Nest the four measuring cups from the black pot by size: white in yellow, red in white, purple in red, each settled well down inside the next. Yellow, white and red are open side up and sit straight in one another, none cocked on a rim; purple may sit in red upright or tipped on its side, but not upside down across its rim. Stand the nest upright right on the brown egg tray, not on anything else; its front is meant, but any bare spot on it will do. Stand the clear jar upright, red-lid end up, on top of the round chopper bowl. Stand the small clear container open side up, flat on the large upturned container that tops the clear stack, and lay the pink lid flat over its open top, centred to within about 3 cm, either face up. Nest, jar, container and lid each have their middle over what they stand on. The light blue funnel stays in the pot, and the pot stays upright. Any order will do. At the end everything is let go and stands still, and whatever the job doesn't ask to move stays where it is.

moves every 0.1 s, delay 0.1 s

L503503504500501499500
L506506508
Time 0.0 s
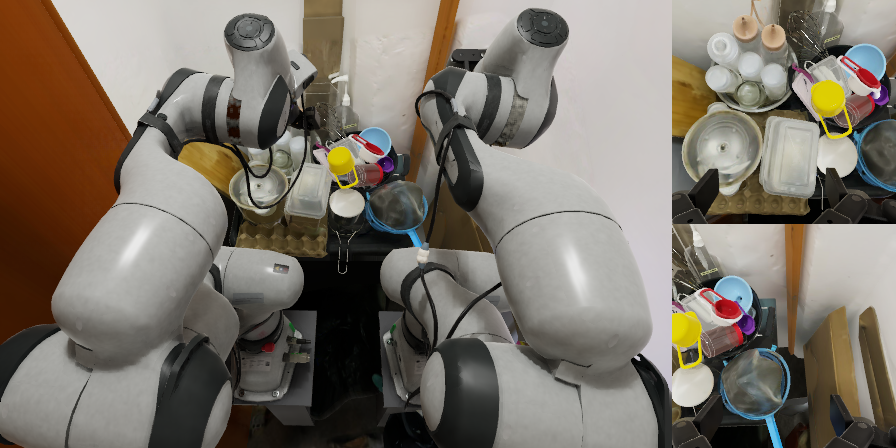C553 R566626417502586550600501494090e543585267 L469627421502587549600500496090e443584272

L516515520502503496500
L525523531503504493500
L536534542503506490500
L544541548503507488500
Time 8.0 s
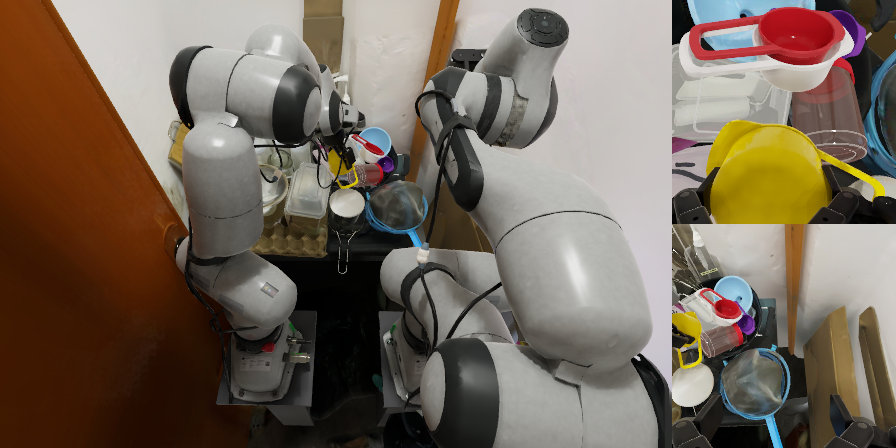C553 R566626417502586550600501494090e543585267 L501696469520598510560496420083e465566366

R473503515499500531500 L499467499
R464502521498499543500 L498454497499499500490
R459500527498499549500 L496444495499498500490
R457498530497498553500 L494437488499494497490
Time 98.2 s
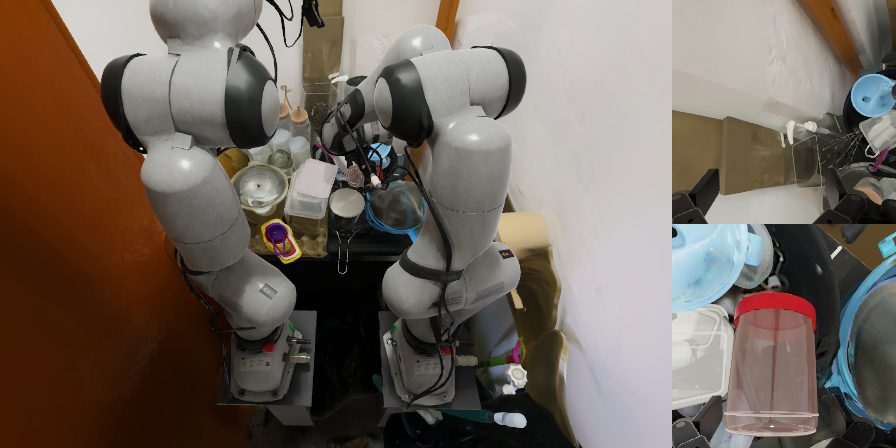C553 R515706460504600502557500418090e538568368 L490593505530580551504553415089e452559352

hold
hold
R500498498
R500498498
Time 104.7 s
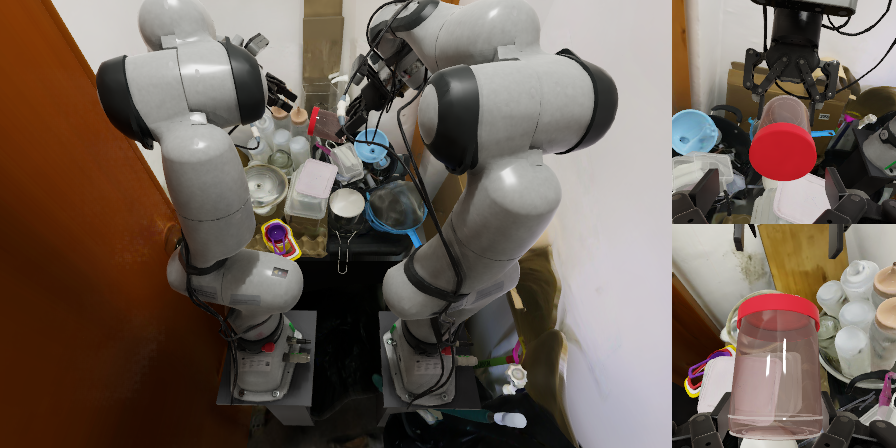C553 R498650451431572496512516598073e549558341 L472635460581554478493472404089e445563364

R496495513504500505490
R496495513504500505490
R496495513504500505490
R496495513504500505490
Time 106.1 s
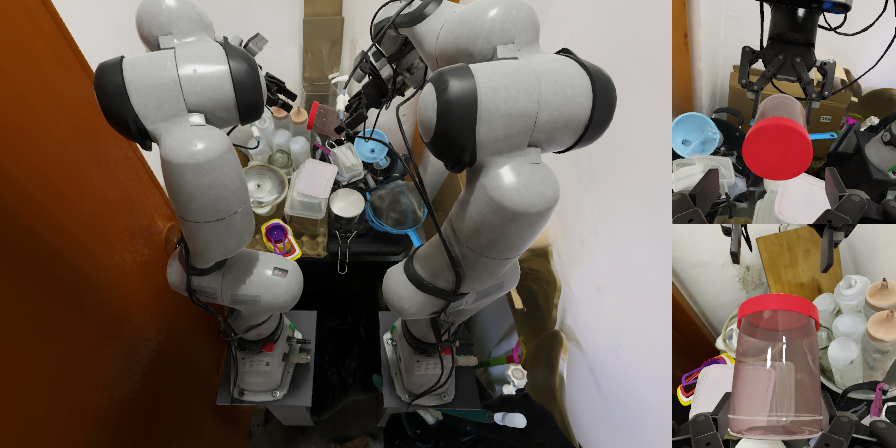C553 R497648453428569499512513598073e549558342 L472634460582553480494473404089e445563364

R499502502
hold
hold
hold
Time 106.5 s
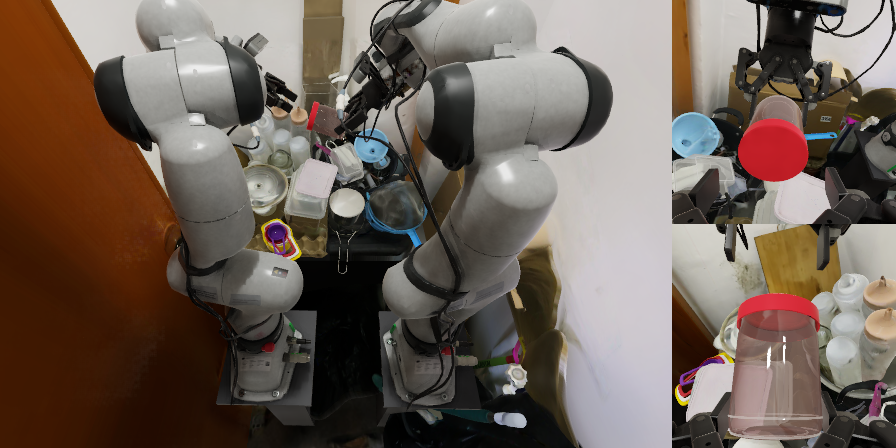C553 R497649454428569499512513598073e549558343 L472634460582553480494473404089e445563364

hold
L504502500
L508504499
L516507498
L523510497
L525510495
L524509494
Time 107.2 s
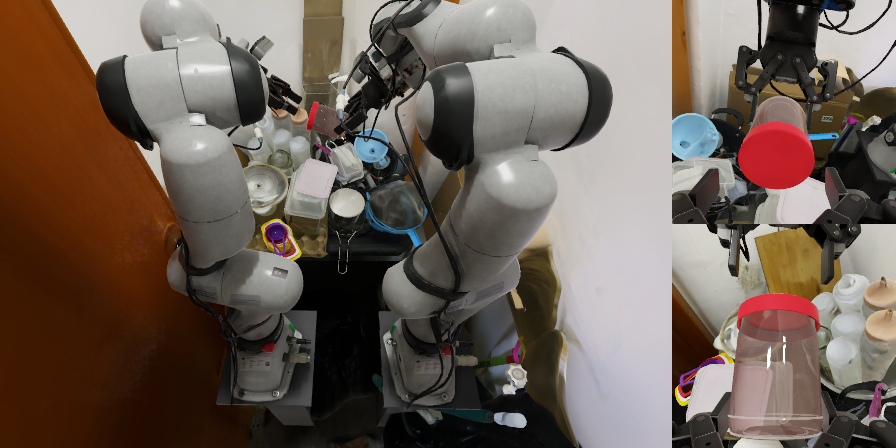C553 R497649454428569499511513598073e549558343 L475637460582554479493473404089e446563364

L519507493
L512503494
L509501495
L508501496
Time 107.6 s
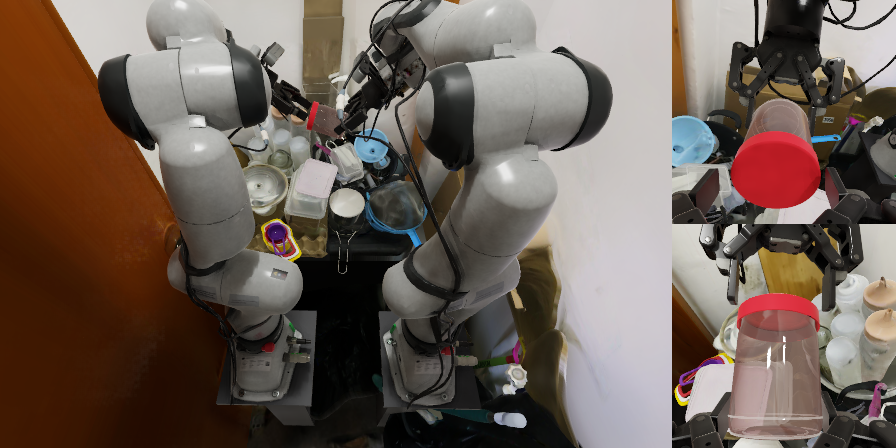C553 R497649454428569499512513598073e549558343 L482640459582554479493473404089e447563363

L509501496
L510502496
L511502496
L510502496
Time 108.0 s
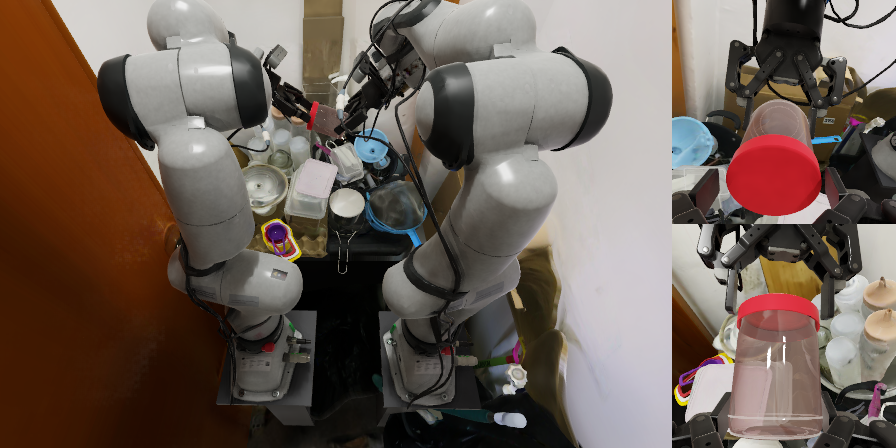C553 R497649454428569499512513598073e549558343 L484642458582554479493473404089e447562362

L507501496
L505499497
L503497498
L502497498
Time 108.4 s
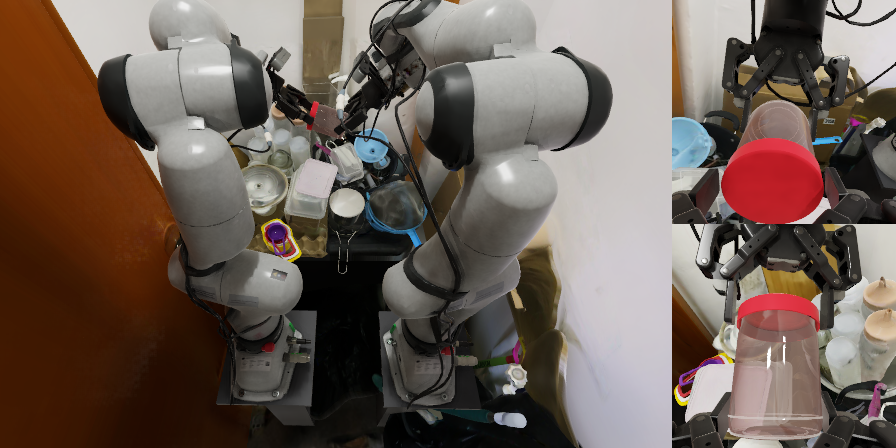C553 R497649454428569499512513598073e549558343 L485643457582554479493473404089e447562362

L502497498
L502497498
L502497498
L502497498
L502497499
L501498499
hold
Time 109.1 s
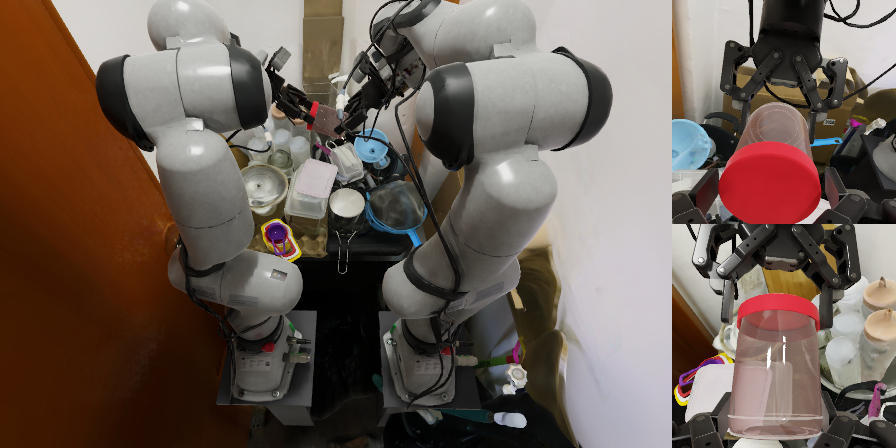C553 R497649454428569499512513598073e549558343 L486642457582553479493473404089e447562361

hold
L500500500499500500460
L500500501499500500460
L500500501499500500460
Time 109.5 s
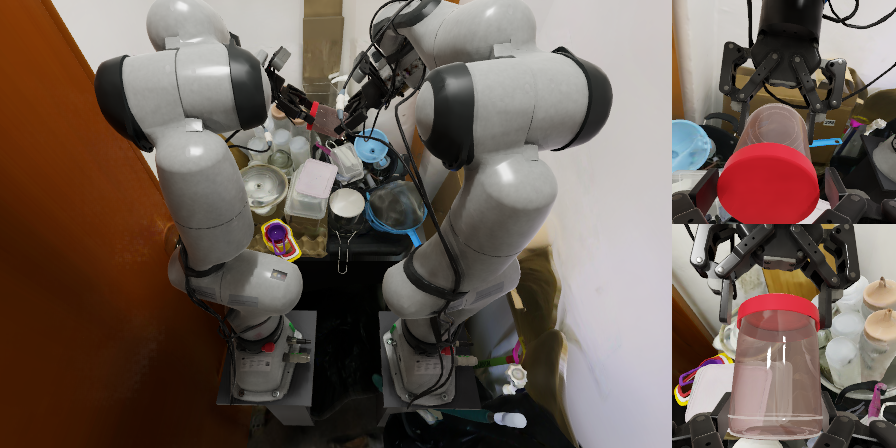C553 R497649454428569499512513598073e549558343 L486642457582553479493474404089e447562360

L501499498498501499460
L501499498498501499460
L501499498498501499460
hold
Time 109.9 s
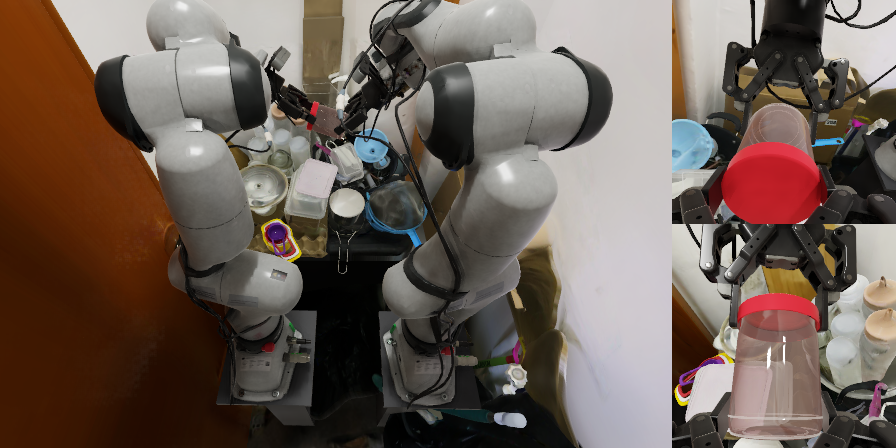C553 R497649454428569499512513598073e549558343 L486642457582554480494474404078e447562360

hold
hold
hold
hold
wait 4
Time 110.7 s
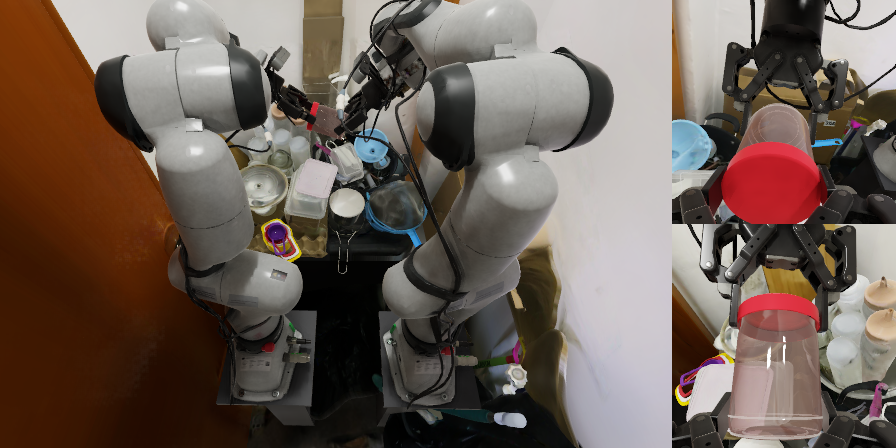C553 R497649454428569499512513598073e549558343 L486642457582553480493473404078e447562361

hold
hold
hold
hold
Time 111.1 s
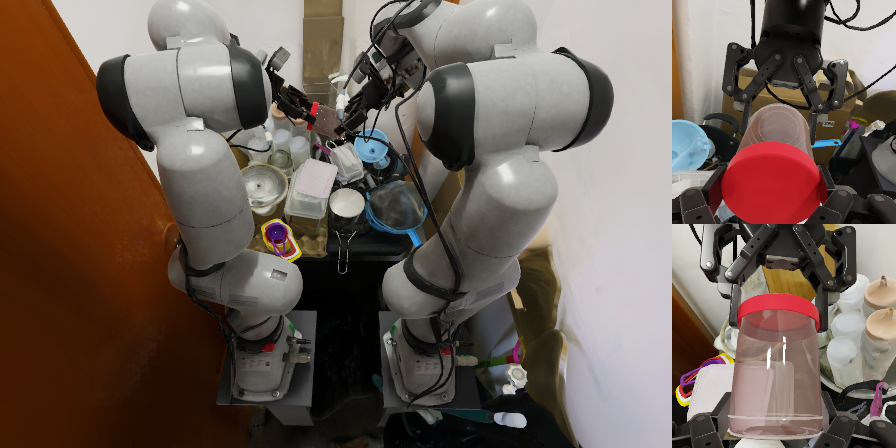C553 R497649454428569499512514598073e549558343 L486642457582553479493473404078e447562361

hold
hold
hold
R499500501501499500517
R499500501501499500517
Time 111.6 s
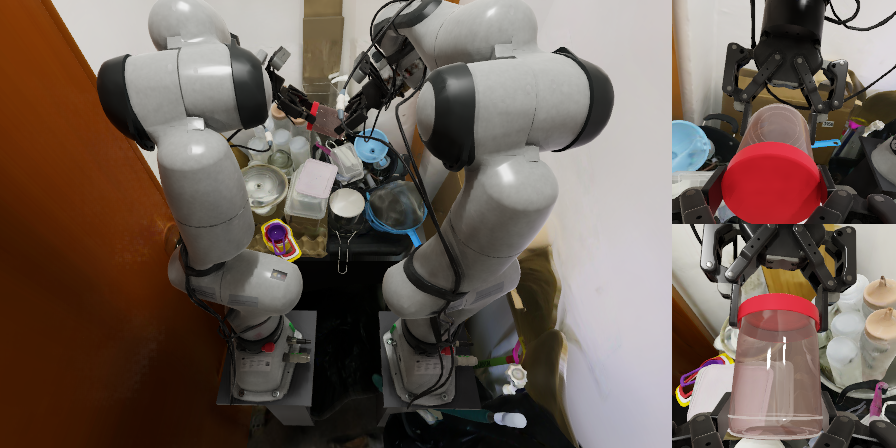C553 R497649454428569499512514598073e549558343 L486642457582552479493473404078e447562361

R499500501501499500517
R500500501500499500511
L497503506503499502490
L496503506503499502490
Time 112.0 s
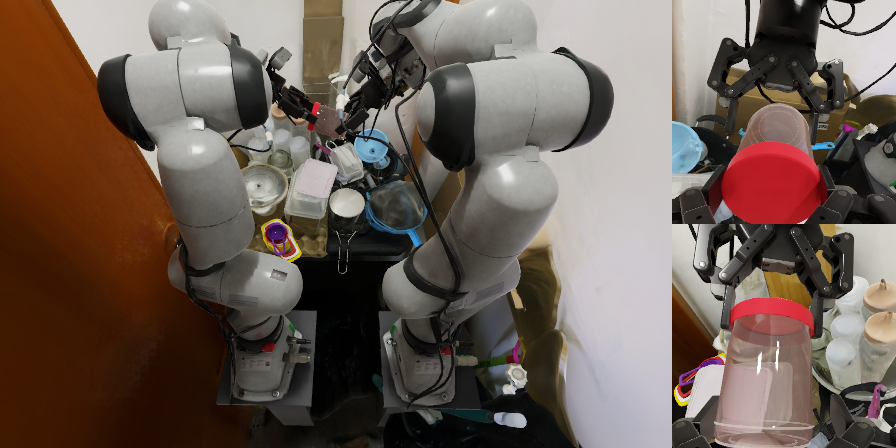C553 R496648454428569500511512599090e549558343 L487641456583551477492470405078e447562361

L496504506503499502490
R501502499 L496504505503499502490
R501502499 L496504505503499502490
R501502499 L496504505503499502490
R501502499 L496504505503499502490
R501502499 L496504505503499502490
R501502499 L496504505503499502490
R504499499 L497503504503499501490
R507496499 L498503502
R516488499 L495500501
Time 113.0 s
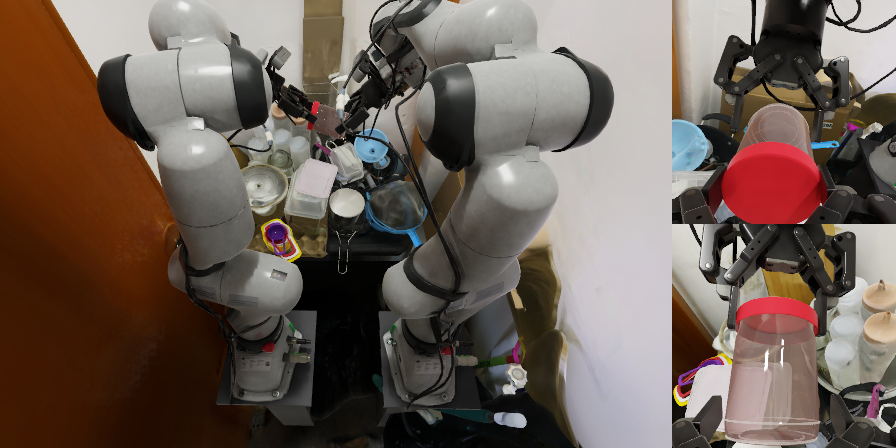C553 R497648454428569500511512599090e549558343 L486641457582552478493471405078e447562361

R523480499 L492497501
R532481504498503493500 L480497497500498507490
R539485508496506485500 L469497494498496515490
R528510515493512473500 L457501484494491527490
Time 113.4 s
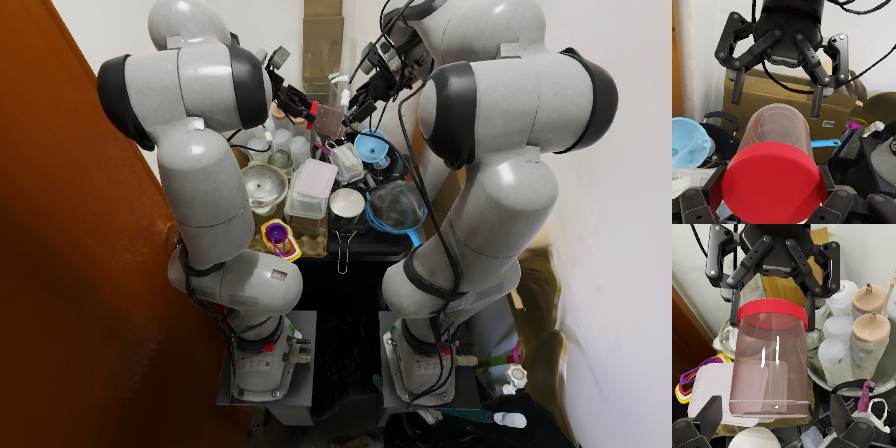C553 R501644456427568501512512599090e550558343 L486642457582553479494471404078e447562361

R513531522490517465500 L453502476492488536490
R498551529491523462500 L453502469491485541490
R489562535491527462500 L456505464491484543490
R489567539494533469500 L456506462492482543490
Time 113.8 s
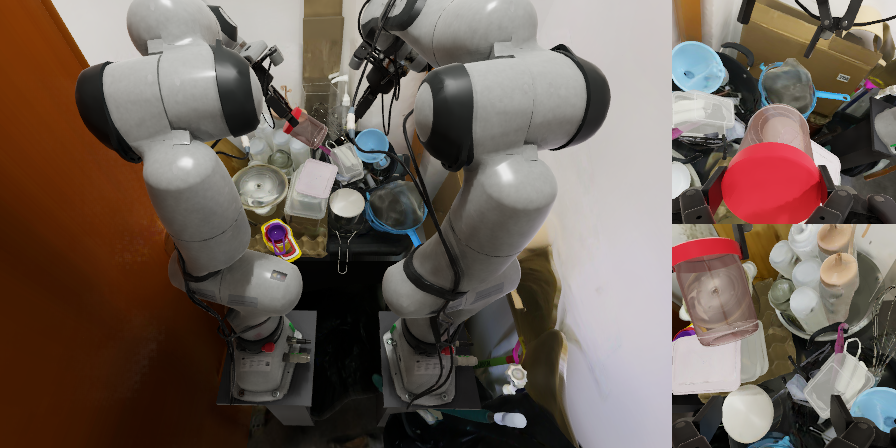C553 R509648461450586504531514594090e548558343 L471644455562576480514465407078e445560353

R492567542497537474500 L453507463494481543490
R497562541501541481500 L447503466496479542490
R499556538503542485500 L442498468498478542490
R499547532505539489500 L436500470500477541490
